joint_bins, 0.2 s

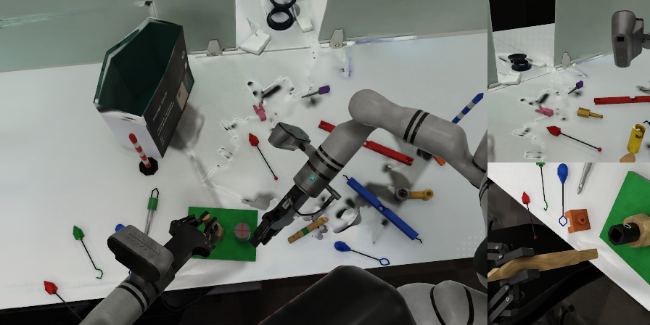R joints 25 87 -118 -70 -67 -74 181, 249 -81 145, -15 80 -58, -9 -59 -80, 30. L joints -12 -104 109 100 103 53 -131, 327 -7 191, 30 -81 -50, -93 -37 5, 15. Camera 124 49 1017, 30 -20 -93, -57 -82 0

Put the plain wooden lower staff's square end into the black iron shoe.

123 129 132 130 129 126 106 124 116 134 129 141 133 144 97 0
